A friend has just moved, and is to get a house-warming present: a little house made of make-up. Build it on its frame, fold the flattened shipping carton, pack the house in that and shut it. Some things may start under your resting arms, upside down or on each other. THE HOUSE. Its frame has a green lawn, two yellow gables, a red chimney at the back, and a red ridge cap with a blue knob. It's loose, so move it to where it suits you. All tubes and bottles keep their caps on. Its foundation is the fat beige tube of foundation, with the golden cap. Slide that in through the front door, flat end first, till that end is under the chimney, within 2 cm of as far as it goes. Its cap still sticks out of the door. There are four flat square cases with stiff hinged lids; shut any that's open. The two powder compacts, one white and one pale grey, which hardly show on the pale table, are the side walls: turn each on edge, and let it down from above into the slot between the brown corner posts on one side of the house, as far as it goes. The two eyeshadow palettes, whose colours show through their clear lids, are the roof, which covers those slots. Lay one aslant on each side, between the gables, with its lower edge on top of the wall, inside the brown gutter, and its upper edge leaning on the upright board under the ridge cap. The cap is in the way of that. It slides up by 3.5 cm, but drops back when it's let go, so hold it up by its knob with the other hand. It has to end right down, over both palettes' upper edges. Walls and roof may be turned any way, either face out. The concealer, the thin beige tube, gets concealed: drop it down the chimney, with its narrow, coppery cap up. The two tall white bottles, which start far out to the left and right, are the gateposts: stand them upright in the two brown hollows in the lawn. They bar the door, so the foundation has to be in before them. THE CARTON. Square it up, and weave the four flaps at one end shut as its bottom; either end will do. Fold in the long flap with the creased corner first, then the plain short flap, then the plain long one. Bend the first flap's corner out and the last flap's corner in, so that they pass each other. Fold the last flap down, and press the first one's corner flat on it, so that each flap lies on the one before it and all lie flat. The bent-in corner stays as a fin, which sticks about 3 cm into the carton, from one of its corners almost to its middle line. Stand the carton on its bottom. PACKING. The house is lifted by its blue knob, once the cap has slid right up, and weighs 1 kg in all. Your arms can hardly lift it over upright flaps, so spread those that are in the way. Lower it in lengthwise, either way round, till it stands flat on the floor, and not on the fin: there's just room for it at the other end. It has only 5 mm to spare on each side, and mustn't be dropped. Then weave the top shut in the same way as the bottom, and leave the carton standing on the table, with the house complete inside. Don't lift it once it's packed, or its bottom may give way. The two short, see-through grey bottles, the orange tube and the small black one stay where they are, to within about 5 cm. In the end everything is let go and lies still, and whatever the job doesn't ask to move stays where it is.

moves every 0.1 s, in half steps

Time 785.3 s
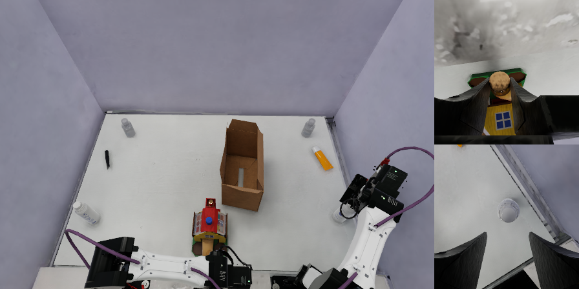C556 R605699328534582545580500440060 L481731284484599504402484508028

L523512551512504488490
L528510548513502482490
L532510547513502476490
L534510537508500467490
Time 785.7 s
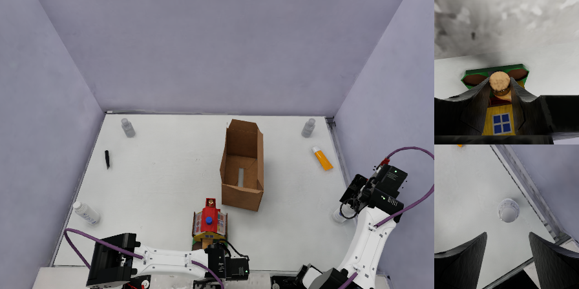C556 R605699328534582545580500440060 L481735290486599508401485507028

L537504529506498457490
L540494527505496451490
L543490523503496447490
L546488524501496448490
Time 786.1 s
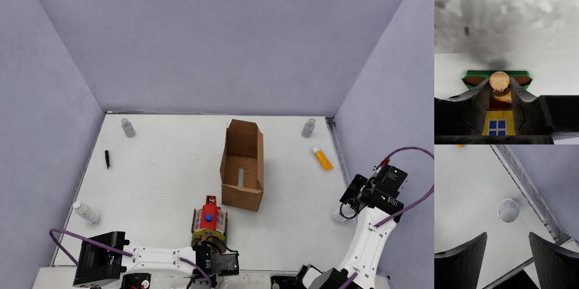C556 R605699328534582545580500440060 L480737293499600509400499506028

L546488524500496446490
L540486522499496453490
L534486519500496460490
L531488518501496466490
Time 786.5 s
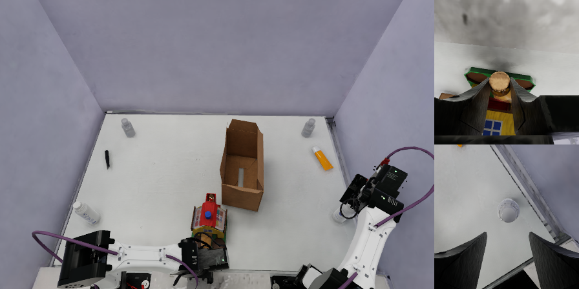C556 R605699328534582545580500440060 L480737295513599509401513504028

L527490518501494470490
L528490515501496475490
L527490514501496479490
L526490512503498483490
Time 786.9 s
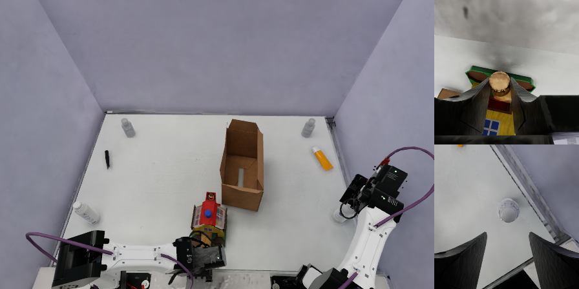C556 R605699328534582545580500440060 L480738296518598509402518503028

L525488510501498484490
L525488510502498486490
L526490507502498486490
L524488508502498486490
L526490507502498486490
L519490502500500491490
L512490496500502496490
L507492492500504500490
L504492489501506502490
L506486486501508502490
L506482486501508502490
L510480484499508503490
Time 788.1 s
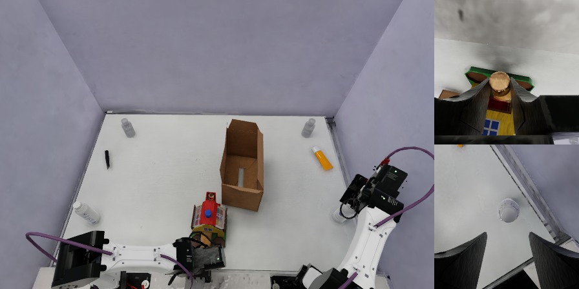C556 R605699328534582545580500440060 L479738296516598509401516505028

L514476484500508500490
L518476487499506498490
L519480488
L521482492499502494490
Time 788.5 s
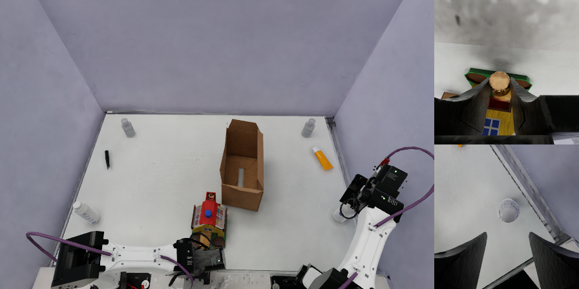C556 R605699328534582545580500440060 L479737295514599509401513507028

L521482492499502494490
L521482494499502494490
L523482493501502493490
L523482493500502491490
L523482493500502491490
L523482493500500491490
L523482493500500491490
L523482493500500491490
L523482493500500491490
L523482493500500491490
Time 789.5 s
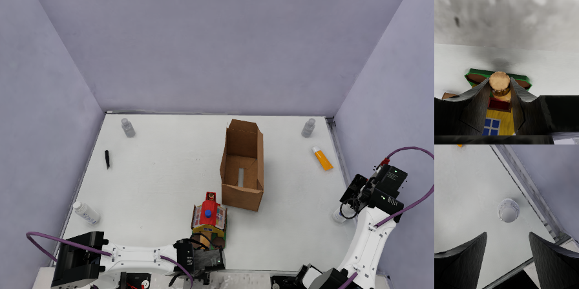C556 R605699328534582545580500440060 L478737294513599509401512508028

L522482496500500491490
L521484498498500492490
L516488501499498494490
L514490502499500494490
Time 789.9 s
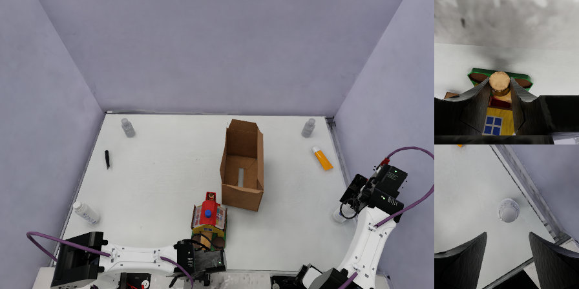C556 R605699328534582545580500440060 L479736294513599508401512509028

L514492502501500493490
L514492502501500493490
L514492502501500493490
L514494502499500494490
L514494502499500494490
L514492502499500494490
L514492502501500493490
L514492502501500493490
L515492504501500493490
L516492501501500493490
L516492501501500493490
L516492501499500494490
L516492501499500494490
L514492502501500493490
L514494502501500493490
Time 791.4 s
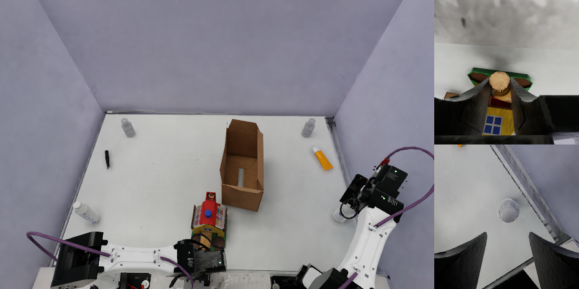C556 R605699328534582545580500440060 L479735293513599508401512508028

L514494502501500493490
L514494502499500494490
L514494502499500494490
L514494502499500494490
L514494502501500493490
L515494504501500493490
L515494504501500493490
L514494502501500493490
L514494502501500493490
L514494502501500493490
L514494502501500493490
L514494502499500494490
L514494502499500494490
L514494502499500494490
L514494502501500493490
L513496503501500493490
L513496503501500493490
L510496502
L508496503
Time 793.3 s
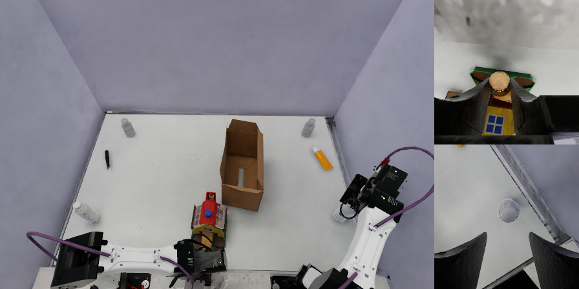C556 R605699328534582545580500440060 L480735294514599509401514508028

L505496502
L505498502
L505496502
L505496502
L505498502
L505496502
L505496502
L505498502
L505496502
L505498502
L505498502
L505496502
L505498502
L505498502
L505498502
L505498502
L505498502
L504498503
hold
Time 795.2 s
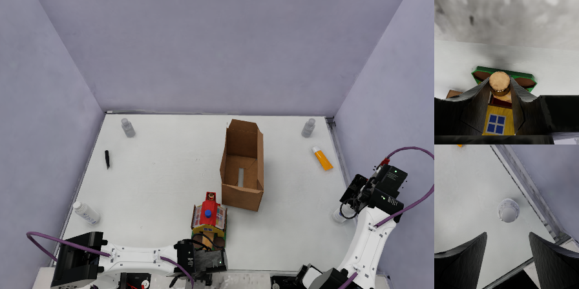C556 R605699328534582545580500440060 L481735294516598509401515508028

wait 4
L502500508501498502490
L504502516499494503490
L508502521499492503490
L513504527499490503490
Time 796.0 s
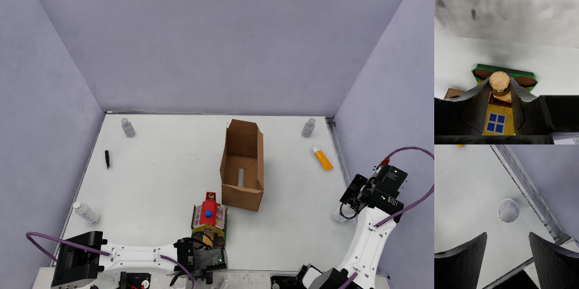C556 R605699328534582545580500440060 L481734295517598509402516507028

L515506526499492503490
L512510525500492504490
L506512526499496503490
L504510527500500500490
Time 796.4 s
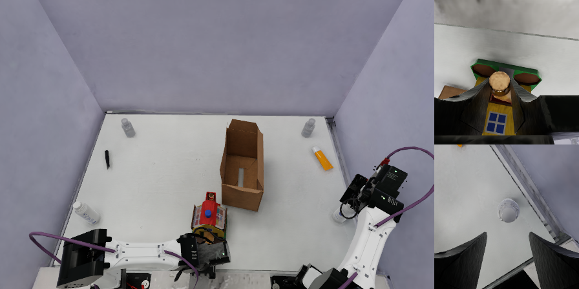C556 R605699328534582545580500440060 L483735299516598510401516503028

L504508521
L500510518501506497490
L496512515501508497490
L492516515501508497490
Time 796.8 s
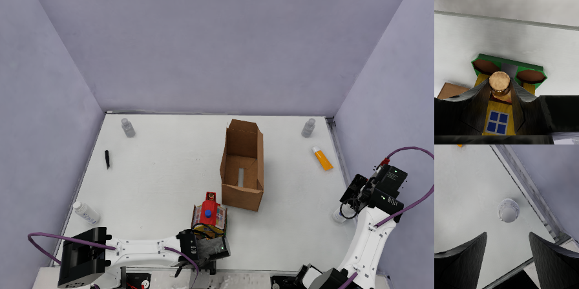C556 R605699328534582545580500440060 L484735301519598510402518504028

L488514517499508498490
L490510516500508496490
L494506514500508496490
L495506507501506497490
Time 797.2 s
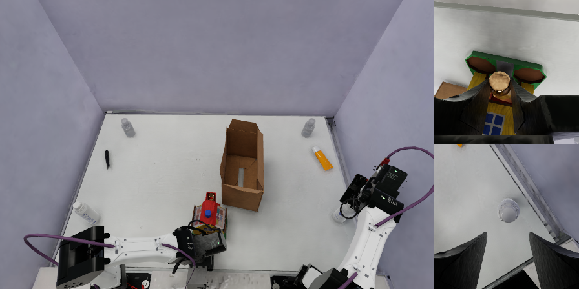C556 R605699328534582545580500440060 L482736304520597510402520506028

L496506502
L496508500
L496508500
L494508501
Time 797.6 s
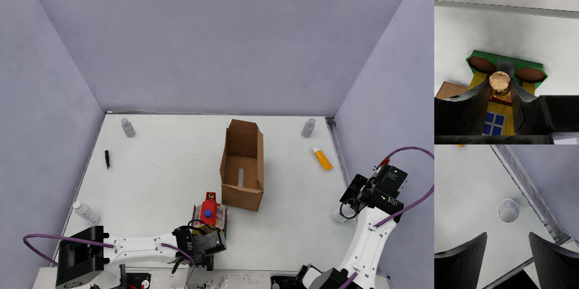C556 R605699328534582545580500440060 L482736304521597510402521507028

L494508501
L493508499
L493508499
L493508499
L493508499
L493508499
L494506501
L496502502
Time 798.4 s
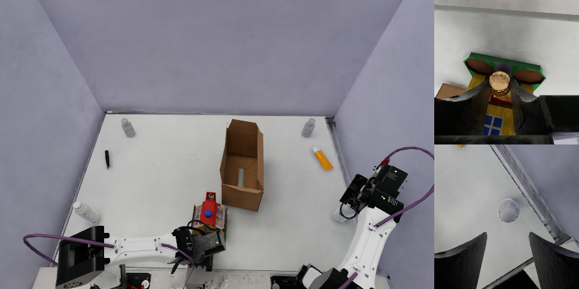C556 R605699328534582545580500440060 L482737304521597510402520508028

hold
hold
hold
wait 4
L500500500500500500517
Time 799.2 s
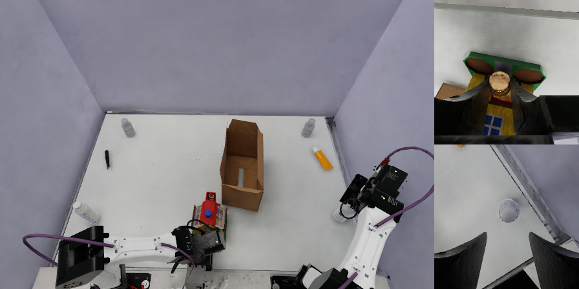C556 R605699328534582545580500440060 L482737304521597510402520508028

L500500500500500500517
L500500500500500500516
hold
L495506498
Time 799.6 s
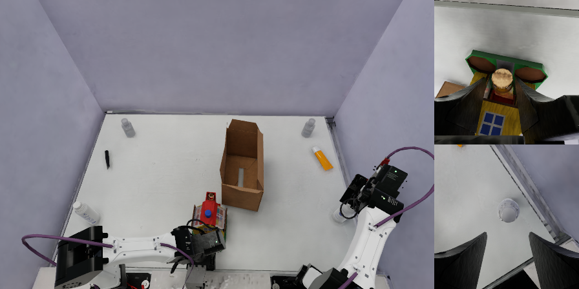C556 R605699328534582545580500440060 L482736304522597510403521508044

L495506498
L495506498
L495506498
L495506498
L495506498
L495506498
L495506498
L496504497
L497504499
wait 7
R505512506 L493474495
R512522514 L487444491
R517534521 L480416487
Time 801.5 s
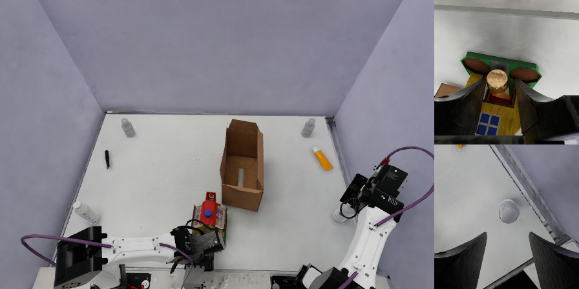C556 R605700329534582545580500440060 L480735304519598509402518508044

R516534519 L490414489
R513534518 L489404492
R512530516 L479410488
R513532518 L471402486
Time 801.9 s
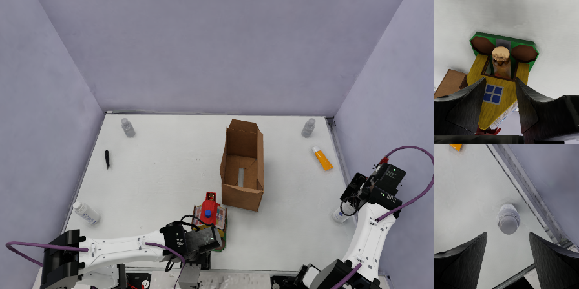C556 R607703331534582545580500440060 L478723304521597510402520508044

R511530513 L478414487
R511534513 L465416488497484499500
R512534514 L451424491495470498500
R511532513 L454438494495470498500
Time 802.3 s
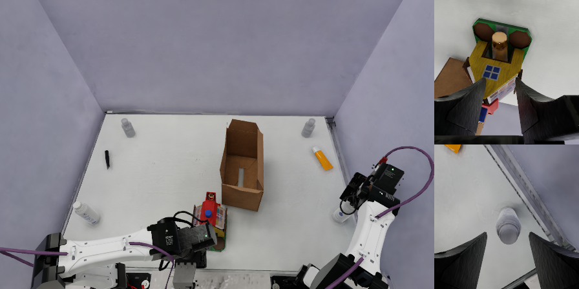C556 R609706333534582545580500440060 L474713302521597510402521502044

R506526508 L453442499496460493500
R503518505 L449452505496452493500
R501512502 L444458508496444493500
R500512500 L442458509496440491500
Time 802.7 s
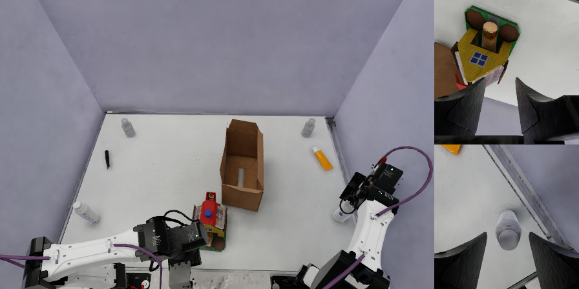C556 R609707334535582545580500440060 L468708302521597512404523483044

R500514500 L442460513496438488500
R499514498 L441462516496436487500
R499514498 L442464518496436487505
R499514498 L442468518496436487505
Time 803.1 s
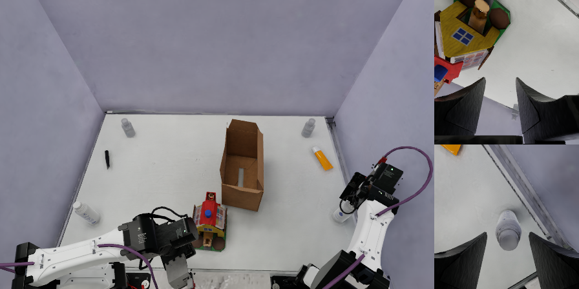C556 R609707334535582546580500440060 L460704304522596516414527457047

R499514498 L440472519496436488505
R499514498 L442476518496436488500
R499512498 L439478517498436487500
R500508500 L439478517498438487500
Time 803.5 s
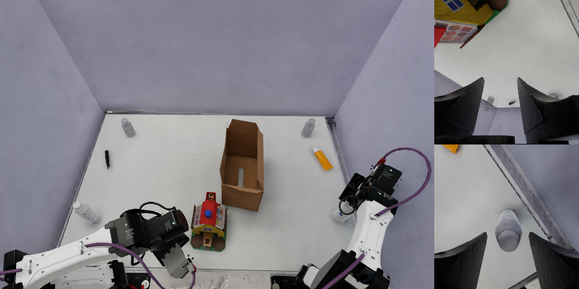C556 R609708334534582545580500440060 L452701307522595520432530433050

L438480515498438487500
L436484516496438488500
L438488515496438488500
L437490513496440488500
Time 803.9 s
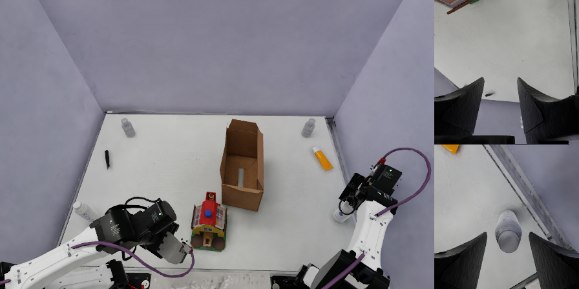C556 R609709334535582545580500440060 L443699310522594525456533416050

L438490511498440487500
L438492511498442487500
L438494511498442487505
L438494511499442489505
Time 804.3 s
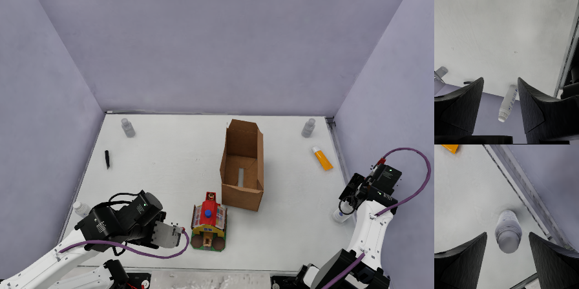C556 R609709334534582545580500440060 L435698312520593531484535408052

L441496507498442487505
L443496506498442487500
L443496506498442487500
L445496505497444486500
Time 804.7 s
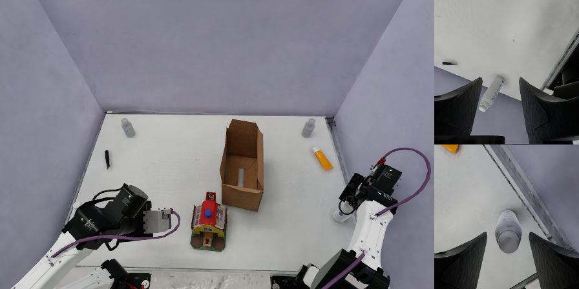C556 R609709334534582545580500440060 L426697314516592536509535407055

L447496506499446485500
L449496505501446484500
L453496503500448482500
L453496505502448481500
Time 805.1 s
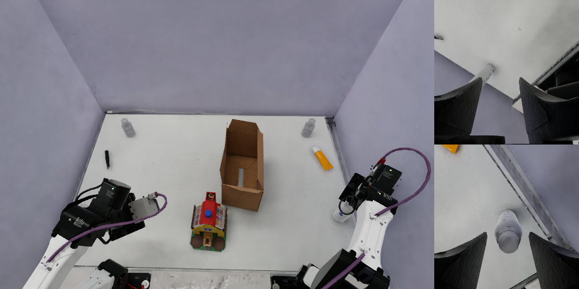C556 R609709334534582545580500440060 L417696316509591541537535414055

L456498506502448481500
L457496508504450480500
L460496509506450481505
L460494513508450480505
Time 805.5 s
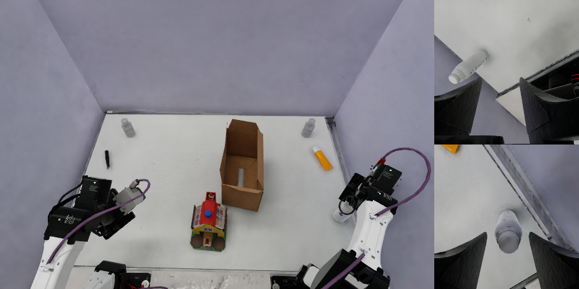C556 R609709334534582545580500440060 L408696316503591542562531428057

L463494516510450479505
L463492520513450480500
L462492523514450479500
L461490526515450481500
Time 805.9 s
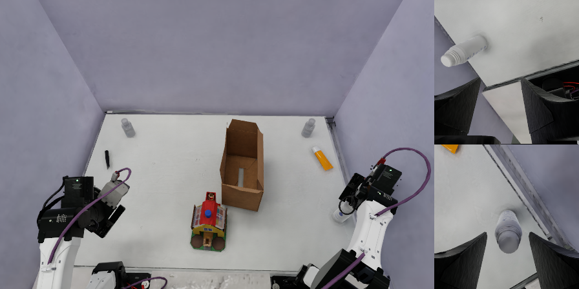C556 R609709334534582545580500440060 L399696316497590544583527452061

L461490528518448482500
L460490531518450482500
L459490534521450483500
L457490535521448483500
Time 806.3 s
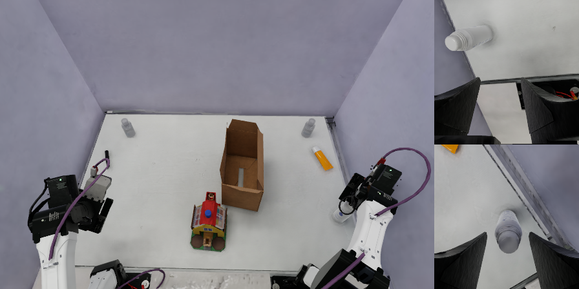C556 R609709334534582545580500440060 L393696316491589545594523474061

L458490537522448485500
L456490537522448485500
L454490538522446485500
L452490539524446486500
